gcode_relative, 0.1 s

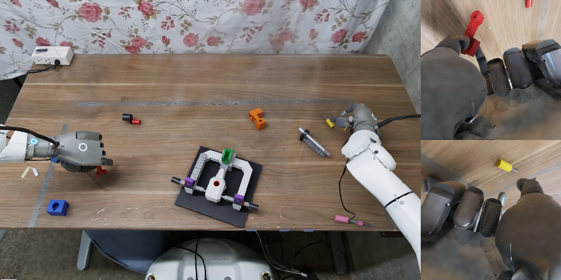R 634 -423 74, 49 23 -84, -40 92 1, 26, tips -51 -136 238, -49 -170 238, -18 -133 140, 0 -134 138, 15 -145 126. L 457 318 88, 36 6 -93, 41 -91 10, 8, tips -56 154 214, -58 172 215, -27 150 121, -12 153 121, 8 162 108. Camera 32 1 866, 55 -1 -84, -1 -100 0

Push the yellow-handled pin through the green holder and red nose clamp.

T1 G91 G1 X1.5 Y-1.8 Z-2.0 A-0.8 B-0.1 C-0.5 S28.4
T2 G91 G1 X0.0 Y0.0 Z0.0 A0.0 B0.0 C0.0 S0.0
